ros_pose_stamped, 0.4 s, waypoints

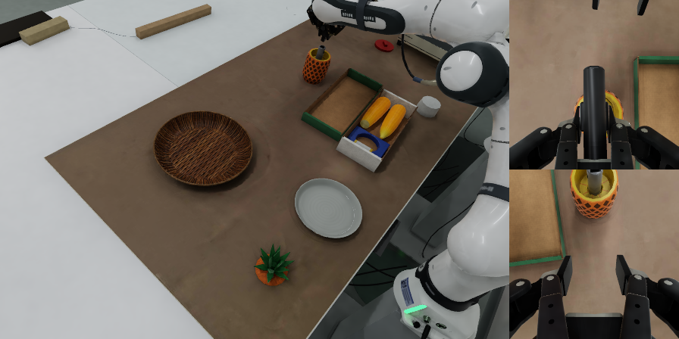R 686 -152 185, 2 42 -91, 100 -5 0, 50. L 701 -16 179, 5 -42 -91, -99 -11 -1, 29. Camera 237 973 761, 33 -52 -79, -74 -66 13
right_pose: {position: {x: 0.6862, y: -0.1523, z: 0.1854}, orientation: {x: -0.708, y: -0.672, z: -0.158, w: 0.150}}
right_gripper: {position: 0.0498}
left_pose: {position: {x: 0.7007, y: -0.0157, z: 0.1793}, orientation: {x: 0.726, y: -0.653, z: 0.164, w: 0.142}}
left_gripper: {position: 0.0290}

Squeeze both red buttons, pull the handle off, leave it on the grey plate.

right_pose: {position: {x: 0.6862, y: -0.1523, z: 0.1854}, orientation: {x: -0.708, y: -0.672, z: -0.158, w: 0.149}}
right_gripper: {position: 0.0502}
left_pose: {position: {x: 0.6938, y: -0.0138, z: 0.1853}, orientation: {x: 0.725, y: -0.654, z: 0.160, w: 0.145}}
left_gripper: {position: 0.0000}
